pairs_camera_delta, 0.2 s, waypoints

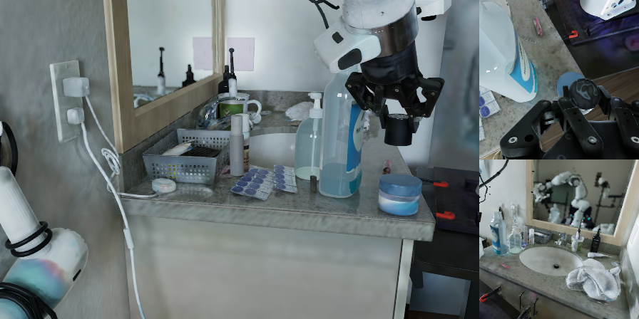R 252 -59 714, 37 61 70, 79 18 -58, 41. Camera 315, 0 -96 -29

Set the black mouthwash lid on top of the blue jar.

position x=+23 y=+30 z=+42 rotation rx=+0.6 ry=-6.2 rz=-2.4 grip=-39
